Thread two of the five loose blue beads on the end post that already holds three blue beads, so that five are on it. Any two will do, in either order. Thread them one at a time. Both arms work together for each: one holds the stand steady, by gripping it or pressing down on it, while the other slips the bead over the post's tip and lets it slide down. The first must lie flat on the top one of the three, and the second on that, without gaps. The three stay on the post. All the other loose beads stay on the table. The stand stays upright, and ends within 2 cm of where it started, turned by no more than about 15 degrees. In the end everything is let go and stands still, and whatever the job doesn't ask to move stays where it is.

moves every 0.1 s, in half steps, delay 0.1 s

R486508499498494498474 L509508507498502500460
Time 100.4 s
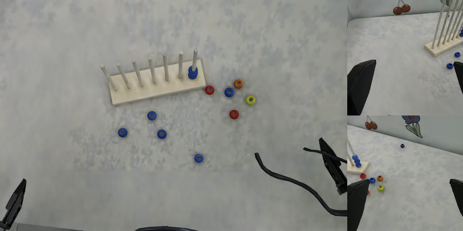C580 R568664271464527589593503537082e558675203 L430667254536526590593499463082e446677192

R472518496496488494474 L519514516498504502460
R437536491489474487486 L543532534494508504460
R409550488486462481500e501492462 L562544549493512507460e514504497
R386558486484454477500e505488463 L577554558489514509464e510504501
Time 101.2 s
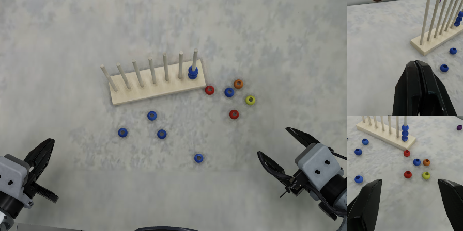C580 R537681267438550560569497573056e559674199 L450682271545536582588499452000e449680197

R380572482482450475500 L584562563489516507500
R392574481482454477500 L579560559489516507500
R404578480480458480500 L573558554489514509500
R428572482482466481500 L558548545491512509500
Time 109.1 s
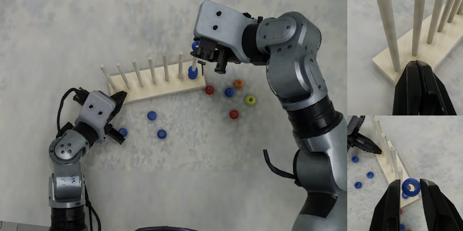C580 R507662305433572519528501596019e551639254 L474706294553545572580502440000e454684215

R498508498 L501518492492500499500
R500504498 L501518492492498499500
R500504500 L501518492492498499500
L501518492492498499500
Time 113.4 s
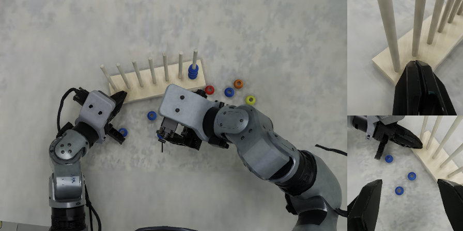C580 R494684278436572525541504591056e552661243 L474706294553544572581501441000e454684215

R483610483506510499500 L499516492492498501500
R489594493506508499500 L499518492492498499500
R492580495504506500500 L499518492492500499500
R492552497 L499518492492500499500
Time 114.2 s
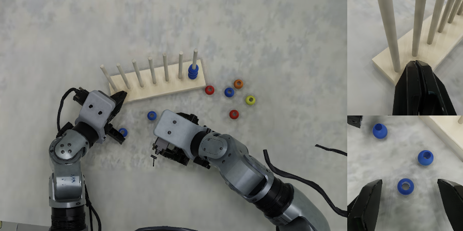C580 R493705277439572532547501588056e551672232 L474706294553545572581501441000e454684215

R495504492 L499518492492498499500
R495504492 L499518492492500501500
R495504492 L501518492492500499500
R496502494 L501518492492500499500
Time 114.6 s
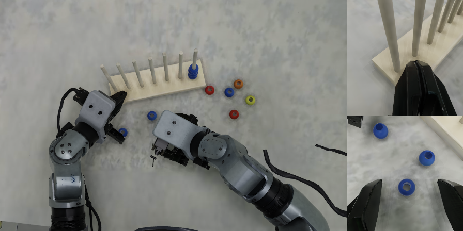C580 R493706276439572532547502588056e551672232 L474706294553544572581501441000e454684215

R498500496 L499516492492498501500
L501516492492500501500
L499518492492498501500
L499518492492498501500
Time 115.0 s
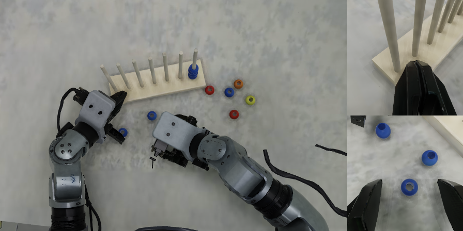C580 R492706276438572531547502588056e551672232 L474706294553545572581501441000e454684215

L499518492492498501500
R500510500500502500482 L499518492492500499500
R500518500500502500482 L499518492492500501500
R498522502500502500490 L499518492492500501500
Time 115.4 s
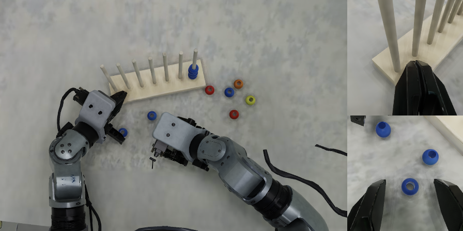C580 R492707275438572532547502588040e551673231 L474706294553545572581501441000e454684215

R498520502 L499516492494498501500
R498516502 L499516492494498501500
R500512502 L499516492492500501500
R502510500500500500470 L499516492492500499500
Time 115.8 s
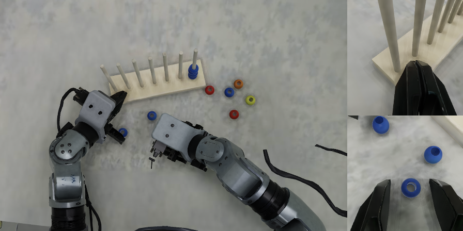C580 R491709276438571533548501588038e551673230 L474706294553545572581501441000e454684215

R504510498498500498470 L499518492492500499500
R501508494496498498484 L499518492492498501500
R503508494496500498491 L501516492492500501500
R503508494496500498491 L499516492492500501500
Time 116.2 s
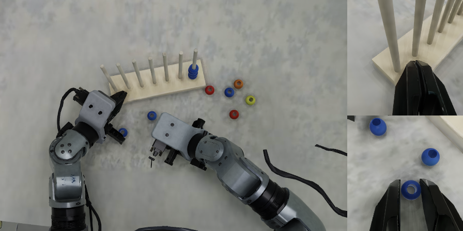C580 R491709277438571534548500588018e551673230 L474706294553545572581501441000e454684215

R503508494496500498491 L499518492492498501500
R503508494 L497518492492498501500
R503508494 L499518492492498501500
R503508494 L499518492492500499500
R503508494 L499518492492500499500
R502506496 L499518492492500501500
R502506496 L499516492494500501500
R504506496 L499516492494500501500
R504506496 L499516492494498501500
R506490497 L499516492492498501500
R512476501498496498490 L499518492492500501500
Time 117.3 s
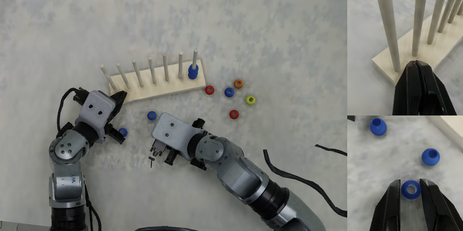C580 R491709276438571533547500588018e552672231 L474706294553544572581501441000e454684215

R531442513500494500490 L499518492492500499500
R547408532504492502490 L499518492492500501500
R552384546506490505490 L499516492494498501500
R556380547505488508490 L499516492492500501500
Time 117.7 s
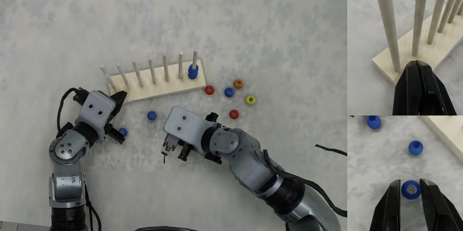C580 R500699279439574528543501590018e557666235 L474706294553545572581501441000e454684215

R559380553505488508490 L499518492492498501500
R557380557505488508490 L499518492492500501500
R550382564505488508490 L499518492492498501500
R546384566504488506490 L499518492492500501500
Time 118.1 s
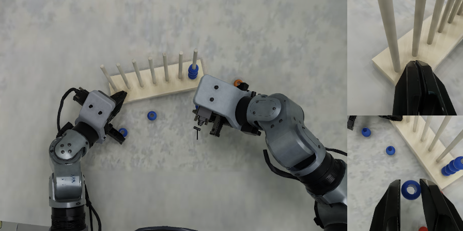C580 R511680288436574523536503593018e562653242 L474706294553545572581501441000e454684215

R528392570506490505490 L499518492492498501500
R516406569506492503490 L499518492492500501500
R491432563504494504490 L499518492492500501500
R473450557504494502490 L499518492492500501500
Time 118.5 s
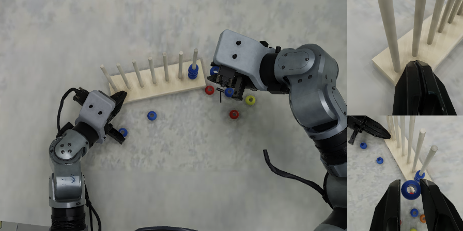C580 R513664299433572518530504595018e559642249 L474706294553545572581501441000e454684215

R464474543506494501490 L497516492492498501500
R465486533506496499490 L497516492492498501500
R474490522508498499490 L497518492492498501500
R481486518508498501490 L499518492492500501500
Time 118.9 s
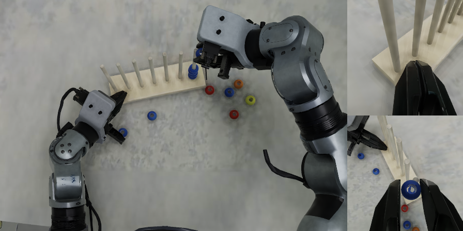C580 R507664303433572514527506596018e552638254 L474706294553545572581501441000e454684216

R491484515510500501490 L499518492492500501500
R493484513510500501490 L499518492492500501500
R495484508510498501490 L497518492494498501500
R495484508508498501490 L497518492494498501500
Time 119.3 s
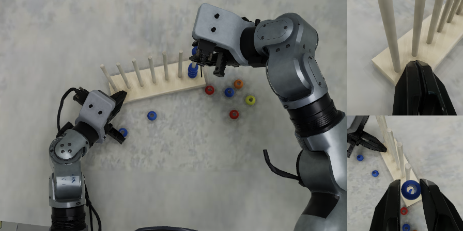C580 R506664304433572515527505596018e551638254 L474706295553545572581501441000e454684216

R495484508508498501490 L499516492494500501500
R495484508508498501490 L501518492492500499500
R495484506508500501490 L499518492492500499500
R497486506506500501490 L499518492492498501500
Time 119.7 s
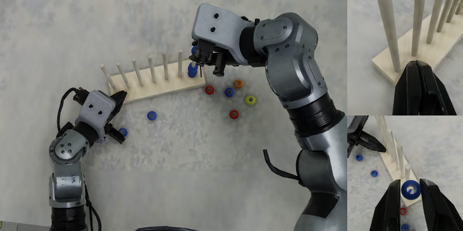C580 R506664304433572516527503596018e551638255 L474706295553544573581501441000e454684216

R496488504 L501516492492500501500
R500492502 L499518492492500501500
L499518490492498501500
L497518492492498501500
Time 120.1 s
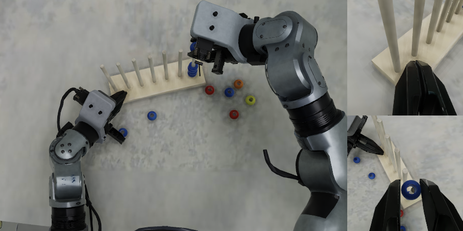C580 R506662305432571518527502596018e551638255 L474706295553544573581501441000e454684216

L499518492492498501500
R500502502 L499518492492500499500
R501506506 L499518490492500501500
R503506506 L499518492492500501500
R500504504 L499516492492500501500
L499518492492498501500
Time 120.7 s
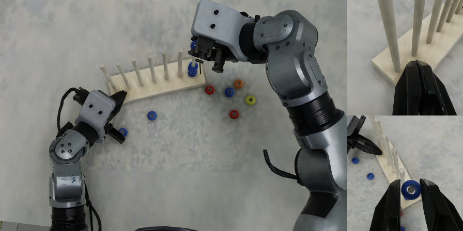C580 R506662306432571518527502596018e550638255 L474706295553544573581501441000e454684216

L499518492492498501500
L497518492492498501500
L499518490492500499500
L499518490492500499500
L499518492492500501500
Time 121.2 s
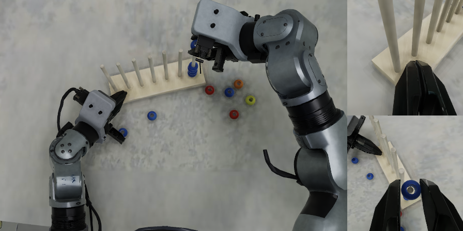C580 R506663306432571518527502596018e550638255 L474706295553544573581501441000e454684216

L499518492492500501500
L499518492492500501500
L499516492492500501500
R500502500 L499516492492500501500
R500502502 L499518492492498501500
R500504502 L499518492492498501500
R500506500 L497518492492498501500
R500506500 L499518490492500499500
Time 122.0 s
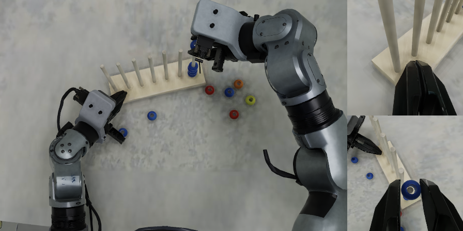C580 R506663306432571518527502596018e550638255 L474706295553545572581501441000e454684216

R500508500 L499518490492500499500
R500510500 L499518492492500501500
R500512500 L501518492492500501500
R502514500 L501518492492500501500
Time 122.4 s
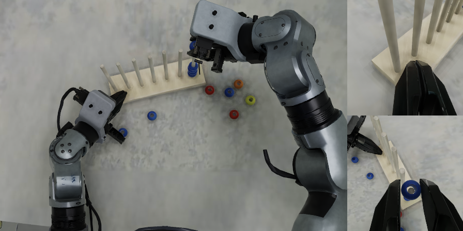C580 R506664306432571517526502596018e550638255 L474706295553545572581501441000e454684216

R502516500 L499516492494498501500
R500512500 L497516492492498501500
R500506500 L499518492492498501500
L499518490492500501500
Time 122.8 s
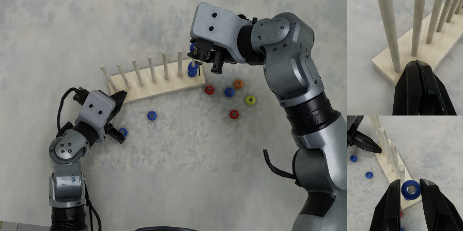C580 R506666306432571517527502596018e550639255 L474706295553545572581501441000e454684216

L499518490492500501500
L499518492492500501500
L497518492492498501500
L497518492492498501500
L497518492492498501500
L499518492492500501500
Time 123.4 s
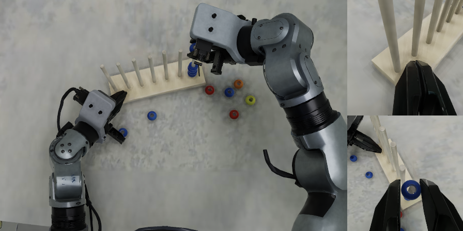C580 R506666306432571517527502596018e550640255 L474706295553545572581501441000e454684216

R500500500500500500515 L499518492492500501500
R500500500500500500515 L499518492492500501500
R500500500500500500510 L499518492492498501500
L499516492494498501500
